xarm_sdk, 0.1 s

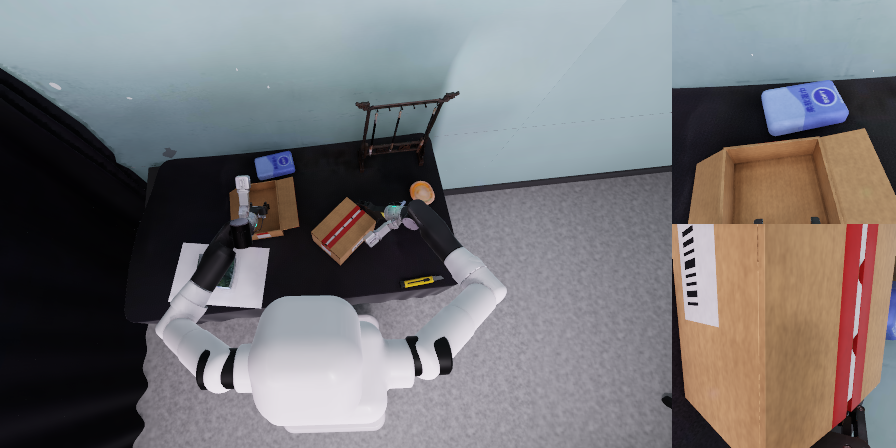R 516 -159 56, 37 62 -69, 51 48 71, 70. L 544 239 115, 69 -1 -72, -2 -100 0, 47. Camera 31 -42 1264, 34 -1 -94, -6 -100 -1
right.set_servo_cartesian([516.2, -158.9, 56.5, 134.0, -7.9, 141.7])
right.set_gripper_position(844)
left.set_servo_cartesian([543.9, 238.6, 115.1, 179.6, -43.8, -0.6])
left.set_gripper_position(563)

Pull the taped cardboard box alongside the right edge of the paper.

right.set_servo_cartesian([485.0, -119.0, 54.6, 134.0, -7.9, 143.2])
right.set_gripper_position(850)
left.set_servo_cartesian([513.1, 232.0, 127.5, 179.7, -44.3, -12.6])
left.set_gripper_position(547)
